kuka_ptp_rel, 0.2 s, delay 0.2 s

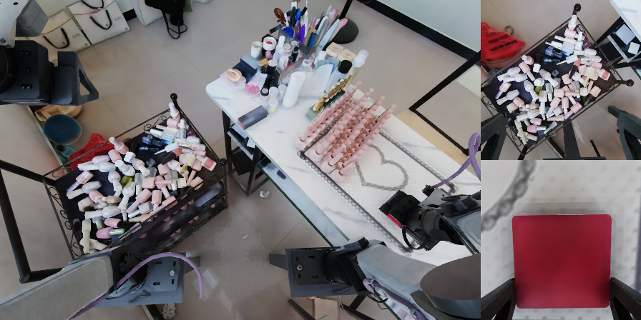R joints -67 73 24 -21 -6 -15, 105 -432 134, 23 -26 -94, -77 -63 -1, 73. L joints 12 75 90 -80 6 11, 274 272 416, 44 -1 -90, -1 -100 1, 90. Camera 41 5 665, 41 -4 -91, -4 -100 3

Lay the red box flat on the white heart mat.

R: PTP_REL {A1 0.11, A2 -0.05, A3 -0.25, A4 0.46, A5 0.07, A6 0.00}
R: GRIP(32.3)
